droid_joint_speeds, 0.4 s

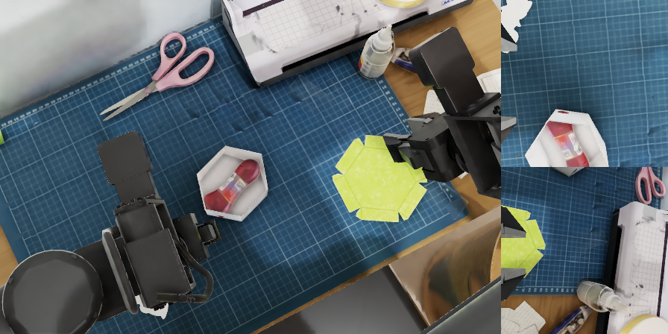R joints 27 -21 -18 -143 -98 84 -68, 243 -235 130, 42 7 -90, 5 -100 -5, 32. L joints -60 48 -95 -124 133 17 73, 273 81 89, 9 -8 -99, -16 -99 7, 65. Camera 172 37 836, 19 -11 -98, -51 -86 0

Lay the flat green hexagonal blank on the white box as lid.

[-0.10, -0.29, 0.44, 0.18, -0.26, -0.44, -0.40, 0.70, 0.17, 0.09, 0.03, -0.09, 0.00, -0.44, 0.09, 0.39]
